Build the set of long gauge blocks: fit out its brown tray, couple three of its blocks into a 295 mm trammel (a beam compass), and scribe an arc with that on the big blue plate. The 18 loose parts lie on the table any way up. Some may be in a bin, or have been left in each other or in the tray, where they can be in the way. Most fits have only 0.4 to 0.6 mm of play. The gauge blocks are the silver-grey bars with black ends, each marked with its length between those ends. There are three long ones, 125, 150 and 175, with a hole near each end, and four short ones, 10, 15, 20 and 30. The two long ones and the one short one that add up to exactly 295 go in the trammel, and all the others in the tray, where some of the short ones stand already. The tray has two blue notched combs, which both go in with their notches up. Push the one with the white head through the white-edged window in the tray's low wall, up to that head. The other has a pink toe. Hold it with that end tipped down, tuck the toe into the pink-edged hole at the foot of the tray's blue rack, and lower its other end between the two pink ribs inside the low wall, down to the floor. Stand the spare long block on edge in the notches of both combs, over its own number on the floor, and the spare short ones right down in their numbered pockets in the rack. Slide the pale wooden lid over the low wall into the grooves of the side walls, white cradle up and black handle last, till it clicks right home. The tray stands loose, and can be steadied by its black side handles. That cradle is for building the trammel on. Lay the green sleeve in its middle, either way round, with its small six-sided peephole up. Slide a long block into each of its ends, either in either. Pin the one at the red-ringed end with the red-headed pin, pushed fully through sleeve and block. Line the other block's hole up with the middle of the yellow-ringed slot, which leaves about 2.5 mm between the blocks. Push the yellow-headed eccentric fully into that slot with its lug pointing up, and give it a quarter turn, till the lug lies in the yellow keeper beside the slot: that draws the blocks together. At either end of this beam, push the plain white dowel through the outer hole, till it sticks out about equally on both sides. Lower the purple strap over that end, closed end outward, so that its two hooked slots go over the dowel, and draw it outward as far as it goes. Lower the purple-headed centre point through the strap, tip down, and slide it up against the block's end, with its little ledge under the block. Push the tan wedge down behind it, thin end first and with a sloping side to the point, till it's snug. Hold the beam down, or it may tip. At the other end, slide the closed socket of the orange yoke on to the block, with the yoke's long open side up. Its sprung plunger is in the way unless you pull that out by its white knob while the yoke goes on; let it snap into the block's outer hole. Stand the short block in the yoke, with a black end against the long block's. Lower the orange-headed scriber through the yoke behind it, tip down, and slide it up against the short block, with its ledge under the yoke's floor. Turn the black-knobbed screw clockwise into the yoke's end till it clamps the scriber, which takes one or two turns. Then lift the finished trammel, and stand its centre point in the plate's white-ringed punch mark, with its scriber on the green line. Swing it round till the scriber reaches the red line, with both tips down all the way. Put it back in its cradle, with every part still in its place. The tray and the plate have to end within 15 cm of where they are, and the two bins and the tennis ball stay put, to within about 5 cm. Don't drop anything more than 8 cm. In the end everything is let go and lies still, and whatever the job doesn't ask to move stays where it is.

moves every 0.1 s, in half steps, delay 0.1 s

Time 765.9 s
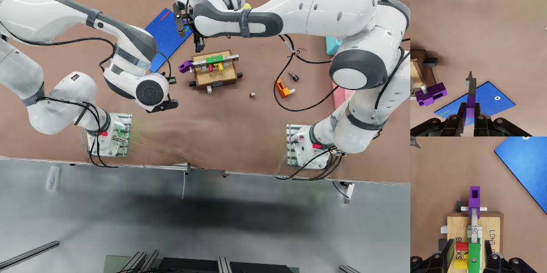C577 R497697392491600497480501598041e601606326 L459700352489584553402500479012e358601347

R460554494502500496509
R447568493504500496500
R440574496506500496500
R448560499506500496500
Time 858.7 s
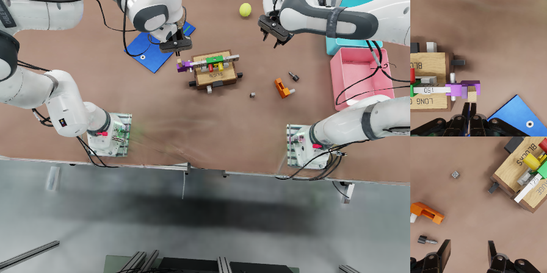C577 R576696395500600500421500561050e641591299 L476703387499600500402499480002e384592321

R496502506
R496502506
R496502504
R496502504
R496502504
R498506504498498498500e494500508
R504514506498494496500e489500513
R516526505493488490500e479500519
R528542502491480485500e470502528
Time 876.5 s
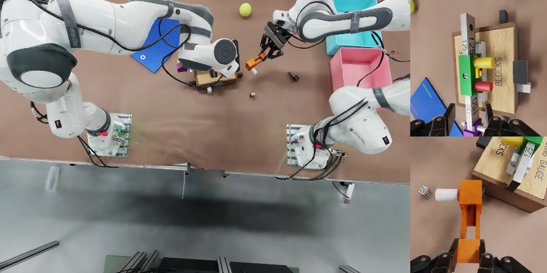C577 R576731402461590480445495583026e685619345 L512710382491587549517549415042e414599324

R481490523490558509490 L571530508525452476500
R483496523490556509490 L571530508527452476500
R491522519492546506490 L571532508527454474500
R497546512494536504490 L572532506526454472500
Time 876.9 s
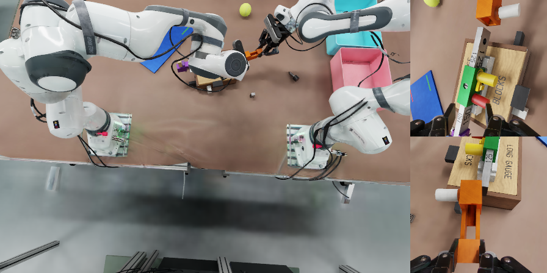C577 R571728405452586486468497595026e685618345 L519712381489582556542555427042e421603323

R500544508498524500490 L572532506526456472500
R500532504500516498490 L570532506526456470500
R500514502502512498490 L570532506528456470500
R502504504504510498490 L570534506528458468500
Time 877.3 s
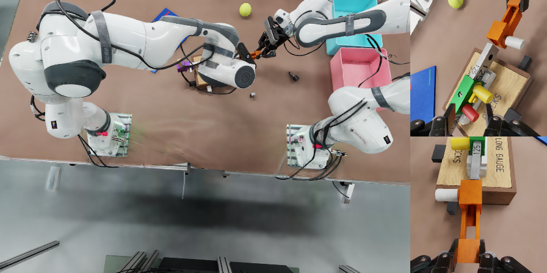C577 R571733406449585488476500597026e684619347 L526713381488577563564554445042e428607322

R504502506504510498490 L572534506528458468500
R506502504504508498490 L572534504528460468500
R508504502502508496490 L570534504528460466500
R508506500502504496490 L570536504530462466500
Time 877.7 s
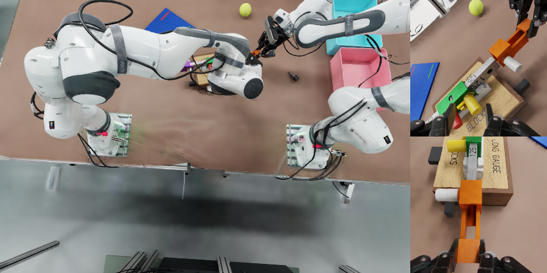C577 R570733407448585489479499598026e683619347 L533715380486571569581548467042e435613319

R508504500 L570536504530462464500
R504502500 L570536504530464464500
L570536504530464464500
L570536504530466462500
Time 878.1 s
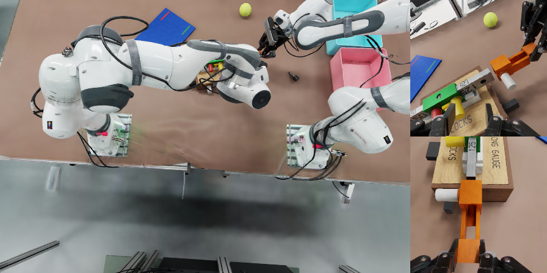C577 R572734407450586491480499598026e681617346 L539716379485565575593535488042e442620316

R496498500 L568536504530468464500
R496498500 L562536504528472466500
R496498500 L554536505524478472500
R496498500 L542534505517484481500
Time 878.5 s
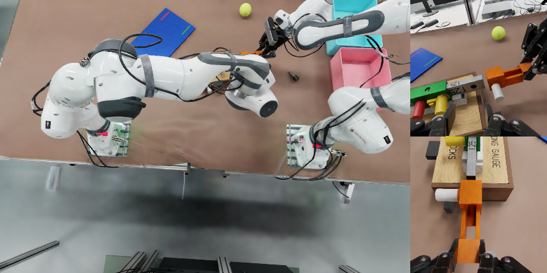C577 R572734407450586491480499598026e681616345 L546717378484558580598519506042e448628313

R496498500 L536532506515488485500
R496498500 L532530506515488485500
R496498500 L532530506515488483500
R496498500 L534532504517488481500
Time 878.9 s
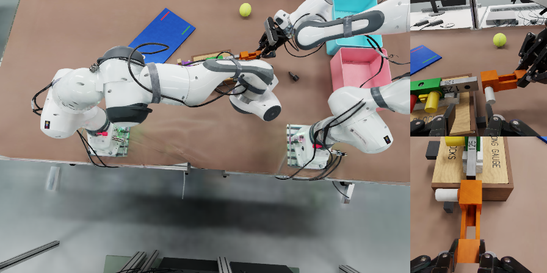C577 R572734407450586491480499598026e681616345 L550718378483555582599510513042e451633311

R496498500 L534534502517488483500
R496498500 L528532502513490487500
R496498500 L522532505510494493500
L516532505508496496500
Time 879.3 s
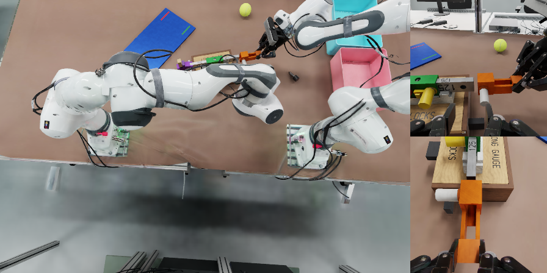C577 R572734407450586491480499598026e681617346 L552719378483552584598502519042e453636310

L512530507506498498500
L510530505
L510530505
R504500504 L510528503
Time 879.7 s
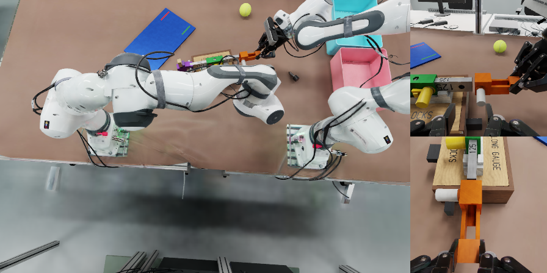C577 R571734406449585491480499598026e682617346 L553719378483551584598501519042e454638310

R504500502 L508522504
L506514504
L502502502
L500494502
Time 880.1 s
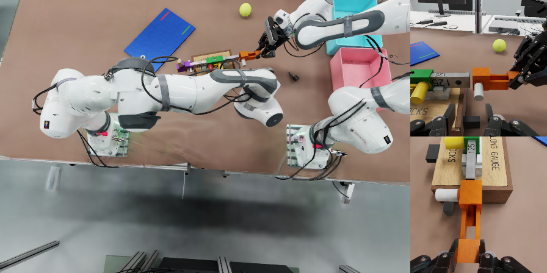C577 R571734407449585491480499598026e682617346 L554723378483550585598500520042e455642310

L498492500
L496494500
L494498498
L494498498
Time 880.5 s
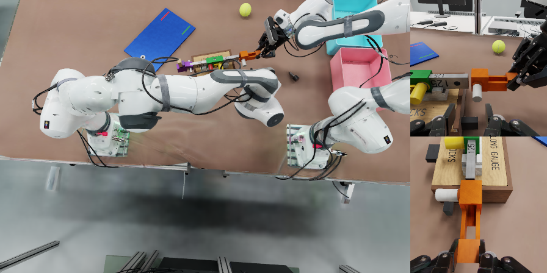C577 R571734407449585491480499598026e682617346 L555723378483549585598499520042e456642310

L494500498
L494500498
L494500498
L494500498
L494500498
L494502498
L494502498
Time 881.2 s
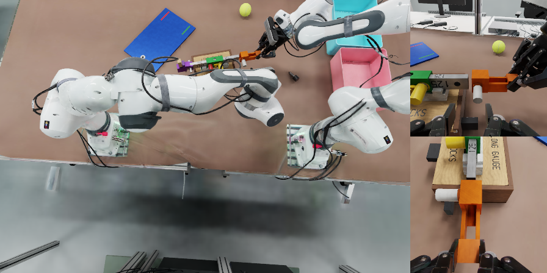C577 R571734407449586491480499598026e682617346 L555722379483549585598499520042e455642310

L496502498
hold
hold
hold
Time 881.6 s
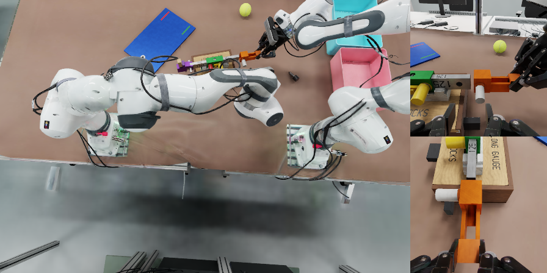C577 R571734407449586491480499598026e682617346 L554722378483550585598500520042e455641310

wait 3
R498500498
R496500498
R494500496498500498490
R492500496
R492500496
R492500498
R492500500
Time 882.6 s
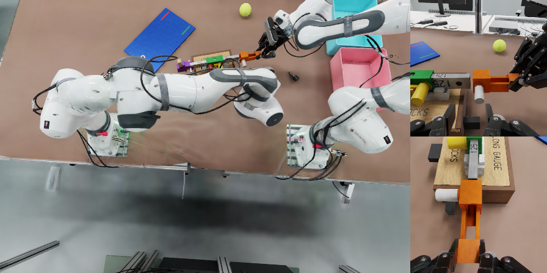C577 R571734406449586490479499598026e682617346 L554722378483550585598500520042e455641310

R494500500
R494502500
R494502500
R494502500
R496502502
R498502504
R502502504
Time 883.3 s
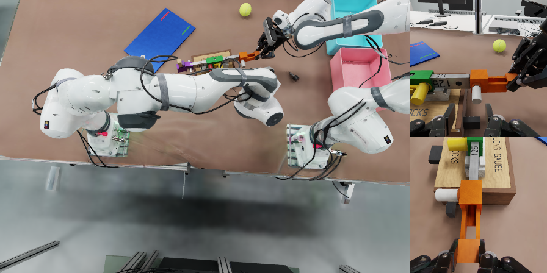C577 R570734406449586490479500598026e681617346 L554722378483550585598500520042e455641310

R504502504
R504504502
R504502500
hold
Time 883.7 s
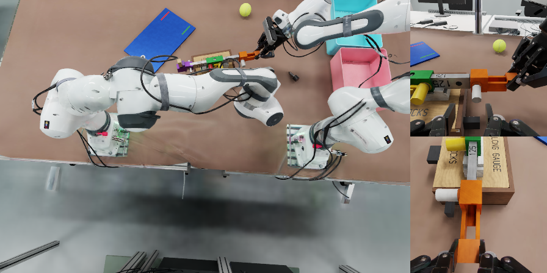C577 R570734406450586490480500598026e681617346 L554722378483550585598500520042e455641310

hold
R498500498
R496500498
R494500498
R492500498
R492500500
R492500500
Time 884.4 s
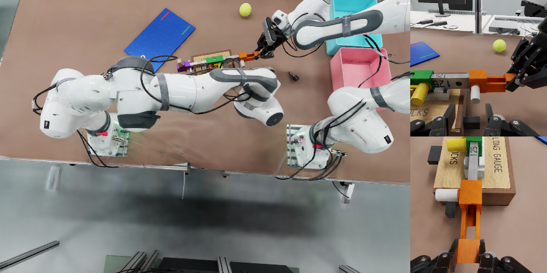C577 R569734406450586489479500598026e681617347 L554722378483550585598500520042e455641310

R492500500
R490500499
R492500498
R494500500
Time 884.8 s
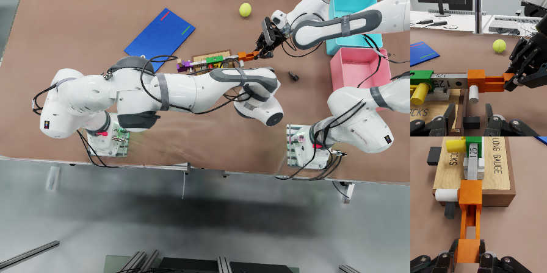C577 R569734406450586489479500598026e680617347 L554722378483550585598500520042e455641310

hold
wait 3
L497512518
L492524537
L489536553
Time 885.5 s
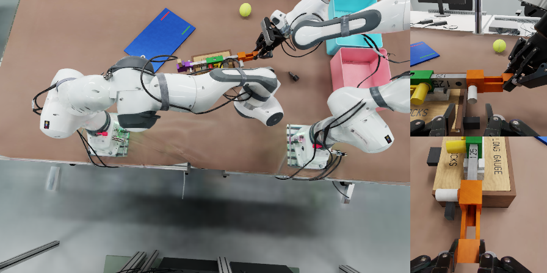C577 R568734406450586489479500598026e680617347 L554723379483550585598500520042e455641311

L486542561
L487536551
L489530543
L490522531
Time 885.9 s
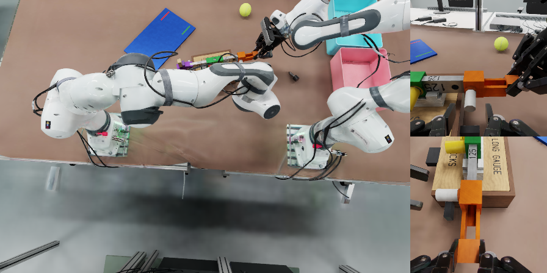C577 R568734406450586490480500598026e679617348 L553728387482551584598500520042e456643314

L491516525
L491514523
L493510516
L493510516
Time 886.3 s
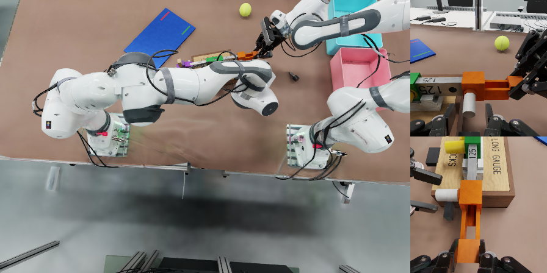C577 R568734406450586490480500598026e679617348 L552730390482551584598500520042e456644315

L493510516
L493512518
L491514521
L493512518
